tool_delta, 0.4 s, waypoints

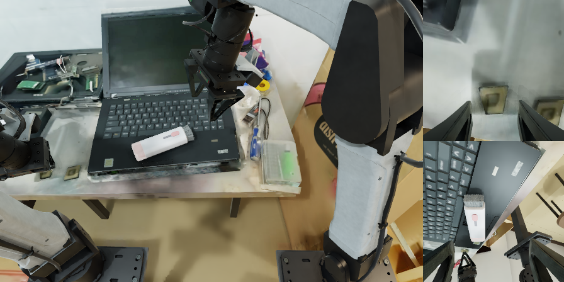R -14 396 369, -28 94 -18, 48 -2 -88, 74. L -397 537 303, -9 96 27, 97 2 23, 47. Camera 570, 0 82 57, 100 0 0

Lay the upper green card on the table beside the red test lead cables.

R500500500500500500499 L579482464500506505501
